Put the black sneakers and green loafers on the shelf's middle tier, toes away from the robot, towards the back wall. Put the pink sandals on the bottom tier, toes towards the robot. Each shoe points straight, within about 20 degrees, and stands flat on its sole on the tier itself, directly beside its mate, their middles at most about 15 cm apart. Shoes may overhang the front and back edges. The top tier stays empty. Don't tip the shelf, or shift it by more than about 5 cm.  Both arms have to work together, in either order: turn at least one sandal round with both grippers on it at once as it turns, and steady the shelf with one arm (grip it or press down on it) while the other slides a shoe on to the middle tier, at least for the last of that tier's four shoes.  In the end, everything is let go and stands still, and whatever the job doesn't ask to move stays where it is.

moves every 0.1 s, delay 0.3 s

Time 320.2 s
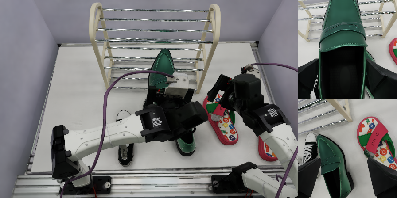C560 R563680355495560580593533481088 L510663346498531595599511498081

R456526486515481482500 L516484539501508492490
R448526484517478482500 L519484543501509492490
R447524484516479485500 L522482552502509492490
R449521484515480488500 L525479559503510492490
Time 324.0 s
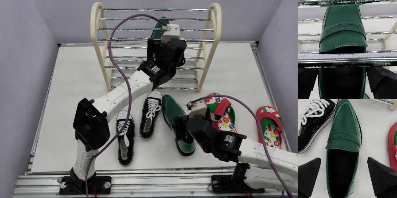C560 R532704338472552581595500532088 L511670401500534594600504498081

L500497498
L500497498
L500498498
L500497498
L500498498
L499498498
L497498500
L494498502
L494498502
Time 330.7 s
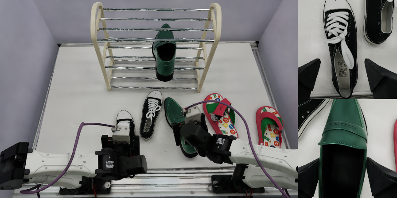C560 R532716336476558578594495533081 L470716321502553585600500498081

R514438510513519504490 L501520505499498500500
R514437509513519504490 L501513504
R512437508514519505490 L503507503
R513441507514518505490 L503502503
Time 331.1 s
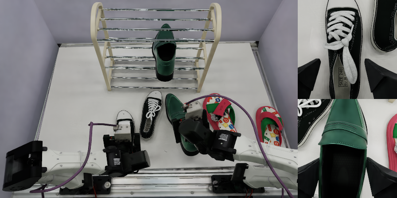C560 R532705335480558579595494529081 L469724325493553585600502507081

R513445506514518504490 L503501502
R515448507514518503490 L501502502
R517447508515518502490 L501502502
R519439508518519503490 L501502501
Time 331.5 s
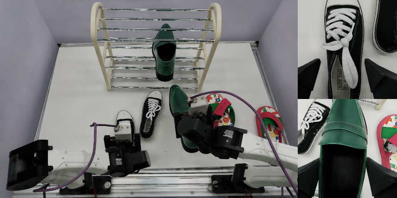C560 R533690335486553583598496520081 L469726326493553585600502508081

R521430507521519504490
R515437505519515504490
R508449504516511504490
R508466506513509502490
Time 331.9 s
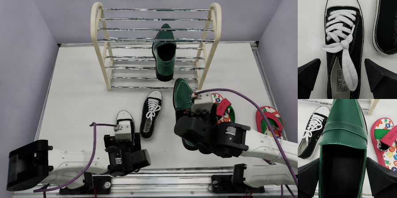C560 R533679334492549587599496511081 L469726327492552585600501508081

R509477508511509500490
R510480509511508500490
R510479510511508501490
R510477510512508502490
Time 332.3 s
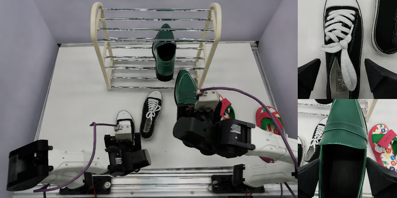C560 R533669332494544590600500507081 L469726327493553585600501508081

R509477511512508502490
R509478510511507502490
R508482509510506501490
R507487507508505500490
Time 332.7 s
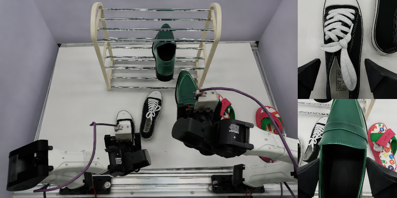C560 R533669332496544590600499505081 L469726326493553584600501507081

R506491506507504500490
R504493504505503500490
R502495503503502500490
R501497501
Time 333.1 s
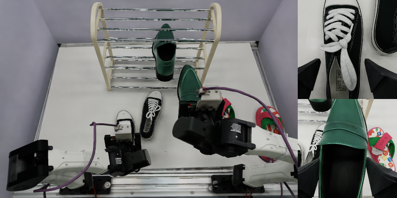C560 R534666334499539592600499502081 L469726326493553584600501507081

hold
hold
hold
hold
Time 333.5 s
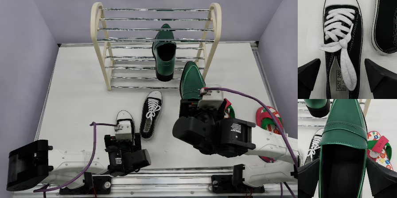C560 R536664335501535594600499499081 L469726326493553584600501507081

R497498506499499501490 L499500500500500500460
R495494512499498501490 L499500500500500500460
R495493517 L499500500500500500460
R497494520499498501490 L499500500500500501460
R496496519499496501490 L499500500500500501460
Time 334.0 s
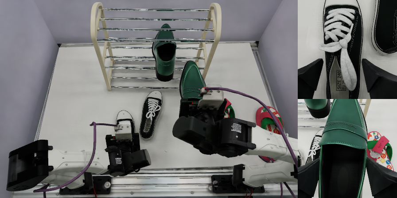C560 R535663335501534594600500499081 L469726326493553584600501507066

R493497518498494501490 L499500500500500501460
R492500519498493501490 L497492500499500502490
R491503520497492500490 L494484499499500504490
R489505523497491499490 L495472500499501505490
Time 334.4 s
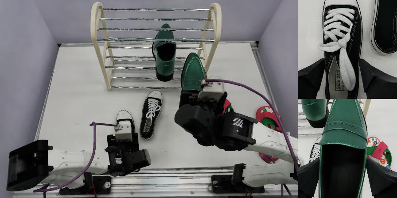C560 R536660341504531595600501496081 L469726326493553584600501507061

R487506525497491500490 L497460502499502505490
R485505528498490500490 L502442510501504503490
R483504532498489500490 L506427517503507502490
R480503538499488500490 L505416526505509500490
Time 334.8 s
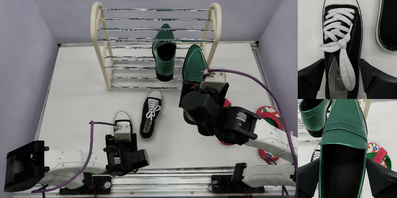C560 R537657348505530595600502494081 L467725325491556582600505507061

R478501543500487501490 L503412533506511499490
R477495550501487502490 L500411539508512499490
R477488556503486504490 L499411542510514499490
R478481563505487505490 L499414543513513498490
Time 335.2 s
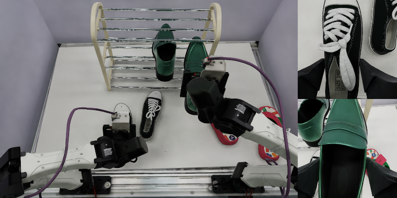C560 R539656357507529595600500493081 L467707329495557582600505503061

R479475567507488506490 L500416544515511496490
R482476561508489506490 L499428538516506495490
R486480554507491505490 L498437532516501493490
R485483542508490505490 L504450523514501493490
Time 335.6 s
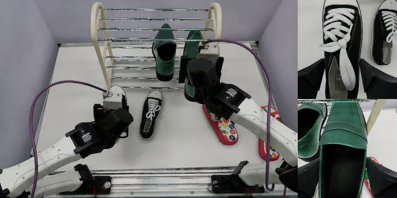C560 R539658373508531595600497493081 L461689339498555583600508498061

R483482535509489506490 L508458518513501492490
R481482530509488506490 L512461515512501491490
R481482530509488507490 L513463514512501490490
R481484530509488507490 L513463514512501489490
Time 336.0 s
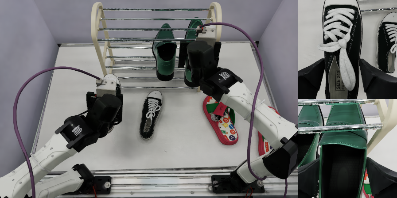C560 R540658388511531595599495490081 L457680345497552585599511497061

R482487530509488507490 L513462514513501489490
R483493526507489507490 L512464514512500489490
R483497523505489507490 L510471512511500491490
R483501518503489507490 L507481509508500493490
